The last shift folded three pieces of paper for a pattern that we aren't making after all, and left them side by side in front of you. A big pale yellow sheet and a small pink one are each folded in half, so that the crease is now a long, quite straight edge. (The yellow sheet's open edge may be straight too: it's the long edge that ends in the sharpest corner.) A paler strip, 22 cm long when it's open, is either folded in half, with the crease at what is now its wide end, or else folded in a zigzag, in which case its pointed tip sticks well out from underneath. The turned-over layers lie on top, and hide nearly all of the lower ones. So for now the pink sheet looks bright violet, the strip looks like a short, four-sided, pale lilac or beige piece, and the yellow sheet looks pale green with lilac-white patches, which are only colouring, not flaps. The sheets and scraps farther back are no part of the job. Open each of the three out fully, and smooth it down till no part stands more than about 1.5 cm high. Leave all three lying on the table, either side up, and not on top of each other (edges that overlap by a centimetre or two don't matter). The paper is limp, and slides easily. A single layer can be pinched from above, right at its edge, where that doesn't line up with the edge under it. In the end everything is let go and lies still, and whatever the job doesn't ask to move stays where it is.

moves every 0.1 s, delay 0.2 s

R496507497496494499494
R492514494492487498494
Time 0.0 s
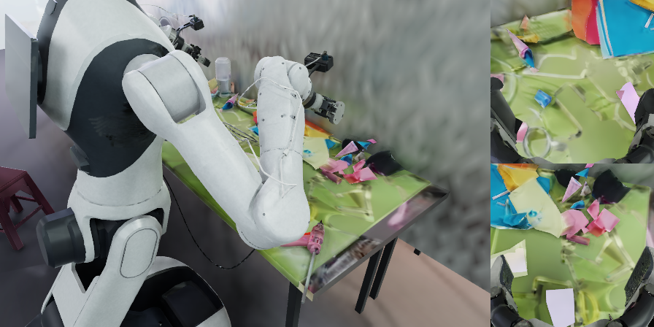C531 R555587463555557562576498435121e510591356 L461584576573558536543502410120e359592523

R491517490490485498490
R492518489490486497493e500478474
R492518490491486497490e502475475
R492519489490485497493
R492518489490485498490
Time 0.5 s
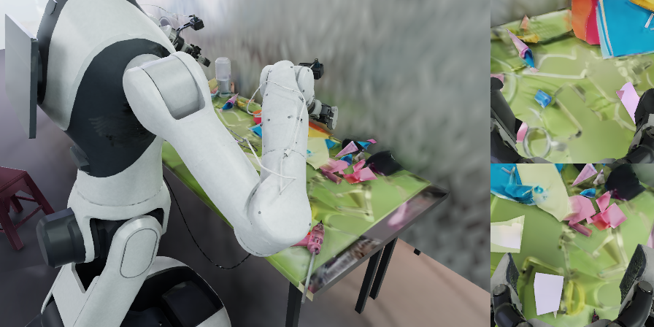C531 R549595460540564565590486459108e509585348 L461584576573558536543502410120e359592523

R492518489490486498493
R492517490490486497490
R492518490490485497493
R491518491490485498490
R491519490490485498493
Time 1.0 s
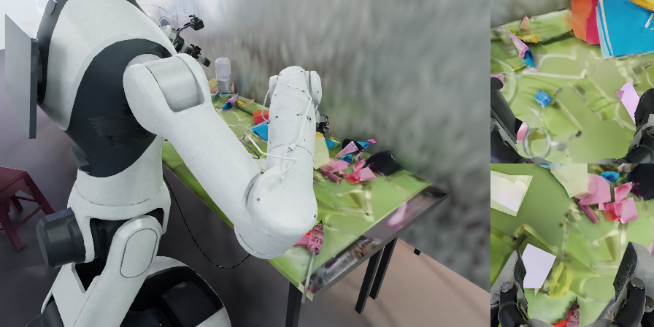C531 R544603456526574562596476488094e510577342 L461584576573558536543502410120e359592523

R491517491490485498490
R491517491490486498493
R491517491491485497490
R492517491491485497493
R492517491490485498490
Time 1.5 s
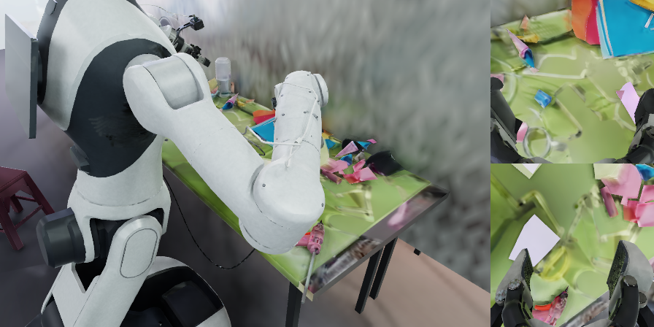C531 R538613451513583554594473520080e512573341 L461584576573558536543502410120e359592523

R492517491490485497493
R491516492491485497490e506498505
R490517492491485498493e507497505
R492516491490485497490
R492516491490485497493
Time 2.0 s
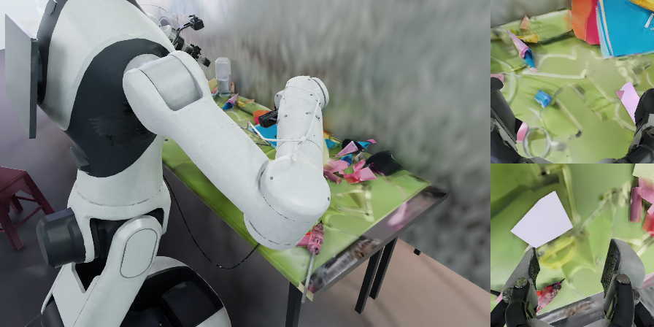C531 R533622447503591541583475550065e514573344 L461584576573558536543502410120e359592523

R491516493491485498490
R491517492491485498493e508495507
R490517492491485497490e510492507
R492516490490485497493
R492516492490485497490
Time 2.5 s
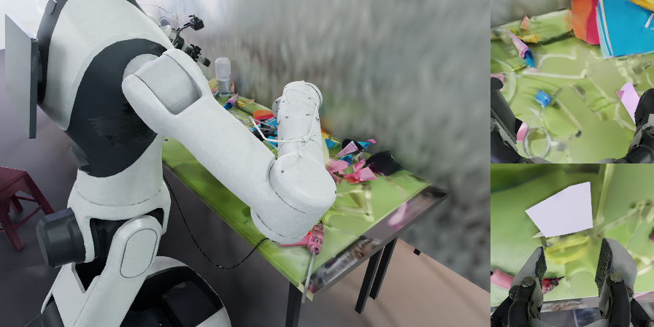C531 R528630442498597525565482574052e518572348 L461584576573558536543502410120e359592523

R491516493491485498493
R495509495495491498495e515474506
R500507493495492497493
R497508494494490497494
R496509494494490498500
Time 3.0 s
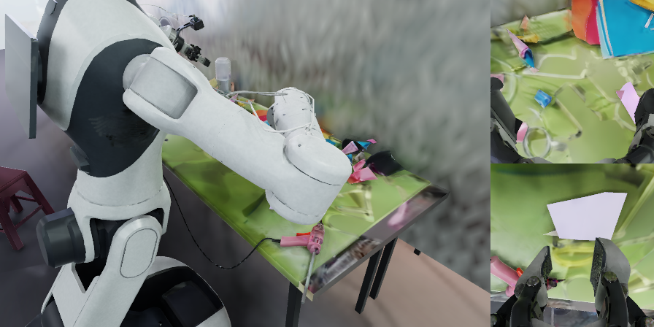C531 R524637438498599512547490588040e524566352 L461584576573558536543502410120e359592523

R500504497496494498500
R501503497497496498493
R498505498497495499493
R497506497497494499500
R499505497497495499500
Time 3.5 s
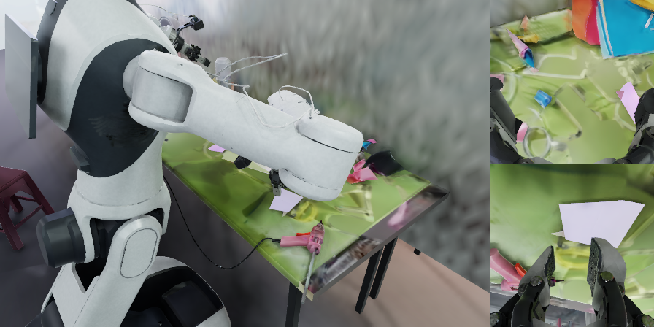C531 R522641436499600504536496593031e528559356 L461584576573558536543502410120e359592523

R499504497497495499500
R498504497497495499500
R499503498498497499500
hold
Re502495503
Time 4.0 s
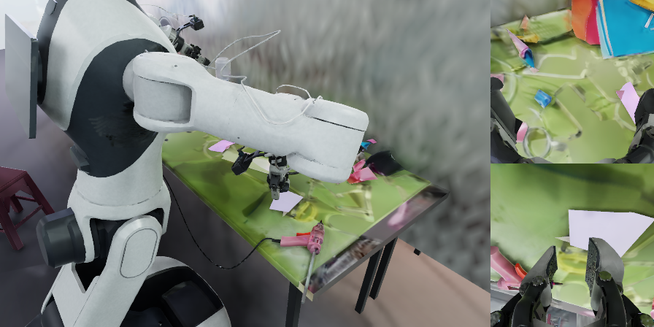C531 R520643435500600500528500596030e530554360 L461584576573558536543502410120e359592523

Re502495503
R502499500
hold
hold
hold
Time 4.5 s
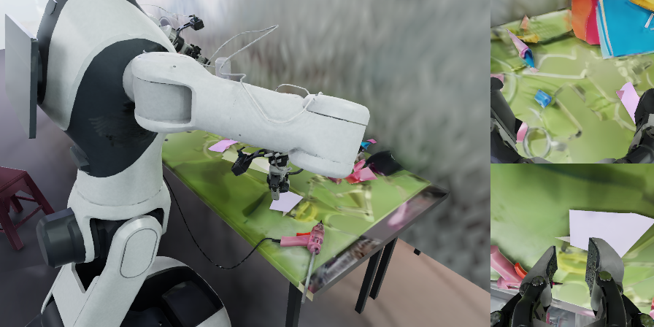C531 R521643435500600500528500596030e531553361 L461584576573558536543502410120e359592523

hold
hold
hold
hold
R500509500
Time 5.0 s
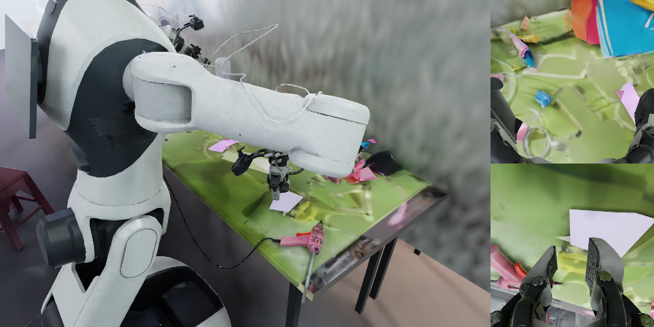C531 R521643435500600500528500596030e531553361 L461584576573558536543502410120e359592523

R500516500
R498518498
R498511498e503497507
R499509499e504494508
R502508500
R501508499
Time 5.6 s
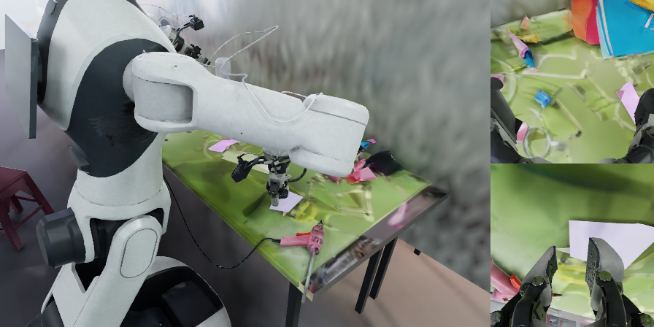C531 R521649435500600500528500596030e532554363 L461584576573558536543502410120e359592523

R499507499
R498506499e503494507
R499506499e504492509
R502505499
R501505499
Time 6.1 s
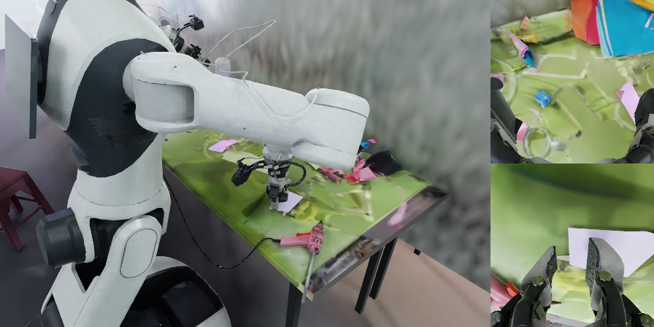C531 R520652435500600500528500596030e533553365 L461584576573558536543502410120e359592523

R500503500499500500470
R499502499499500500470e501497504
R499501499500500500482
R499500499500500500493
R499500500500500500493
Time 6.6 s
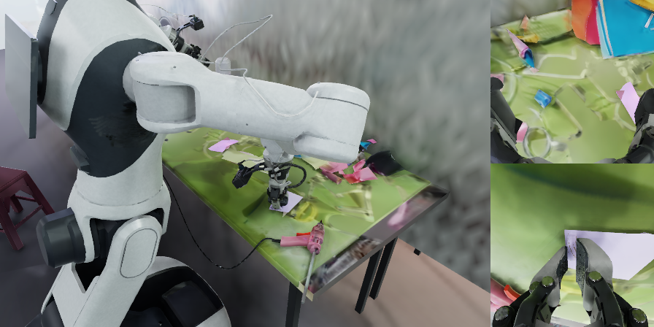C531 R521654435500600499528501596008e533551367 L461584576573558536543502410120e359592523

R500500500500500500493
hold
hold
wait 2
R502487502503502507493
R504474505506503513493
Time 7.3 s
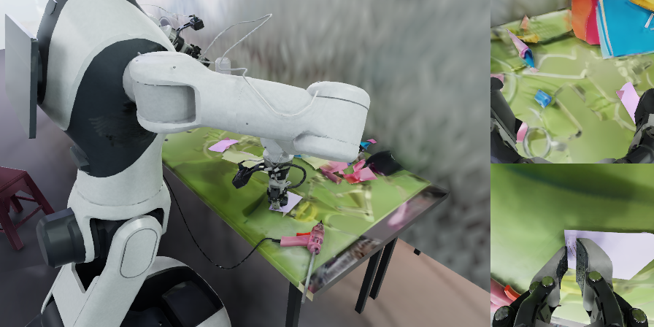C531 R521654435500600499528501596008e533550365 L461584576573558536543502410120e359592523

R514465511508507512493
R516463514508510512493
R519463520506512511493e501472502
R524465522504512509493
R525472525503512505493
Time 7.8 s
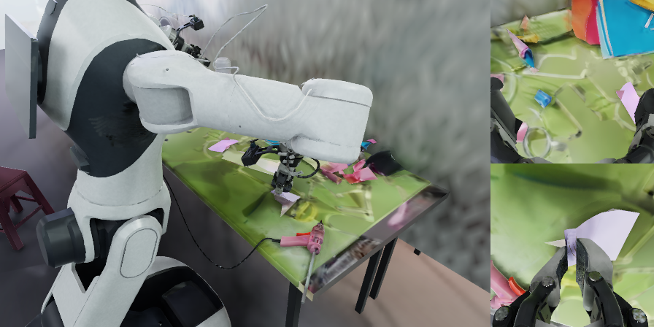C531 R523638440476596512540498591008e531545361 L461584576573558536543502410120e359592523

R525479525501512503493
R519486520500508503493
R520492522500509502493
R521495526499511502493e505483531
R519497522499509500493e504483529
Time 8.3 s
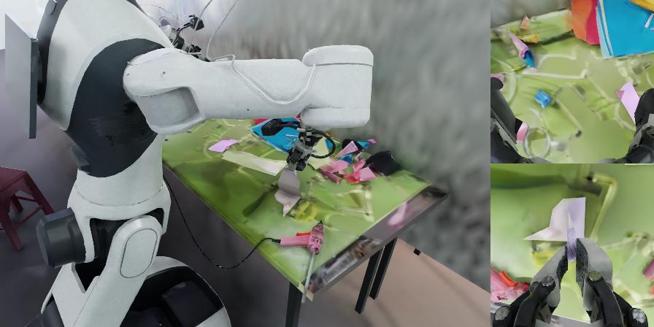C531 R533628452471594520557500582008e534536370 L461584576573558536543502410120e359592523

R521502521498508498493
R522508524497510499493
R518509521497509499493
R516515519495509498493
R517521520494510496493
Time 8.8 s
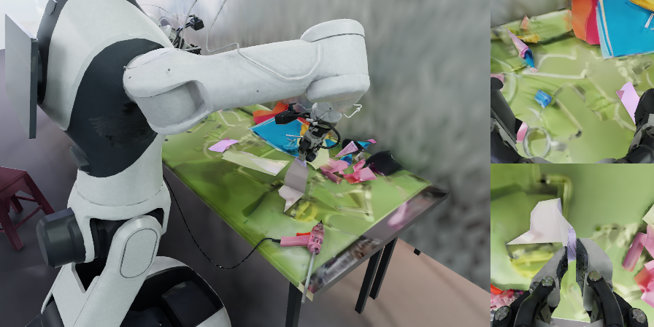C531 R543629465475594522570502572008e535532385 L461584576573558536543502410120e359592523

R513519517494507496493
R511522513493507496493
R511524513493508495493
R508524510493506495493
R504514505496503497493
